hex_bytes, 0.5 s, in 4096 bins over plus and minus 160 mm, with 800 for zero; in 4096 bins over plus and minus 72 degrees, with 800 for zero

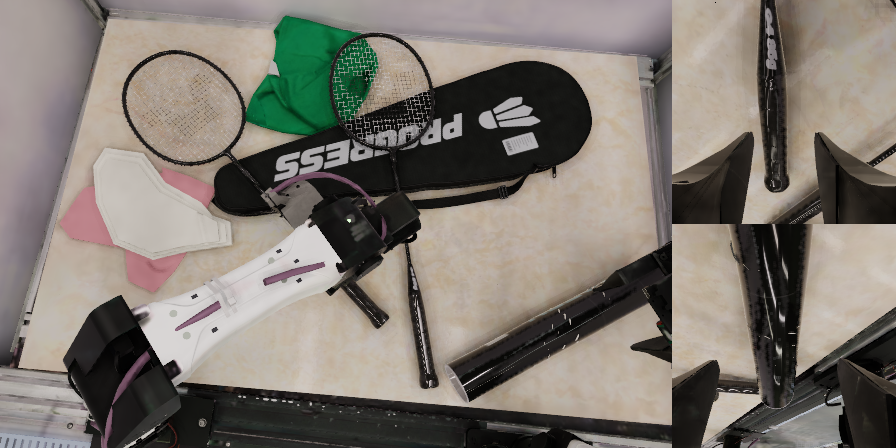R 426 641 30, -3 100 -1, 45 0 -89, 86. L 8 692 116, -18 95 24, 72 -4 69, 45. Camera 771, 0 97 25, 100 0 0

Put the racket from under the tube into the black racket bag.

80680A7E580080E7F80047F77FA7FD8028067FB7EB
